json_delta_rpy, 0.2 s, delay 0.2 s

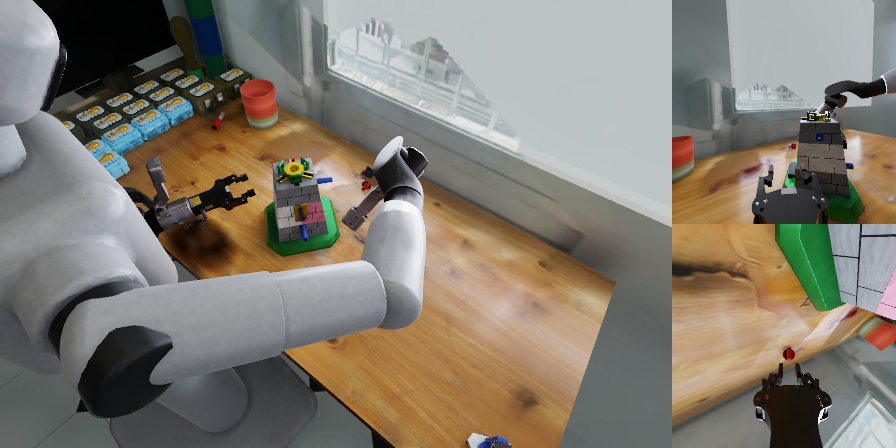R 607 -52 57, 34 54 -77, -22 84 49, 22. L 345 142 107, 93 -35 9, -35 -94 0, 51. Camera 49 -447 735, 45 43 -78, 69 -73 0

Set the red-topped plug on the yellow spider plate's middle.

{"right": {"position": {"x": 1.6, "y": 2.4, "z": -4.2}, "grip": 0.33}, "left": {"grip": 0.74}}
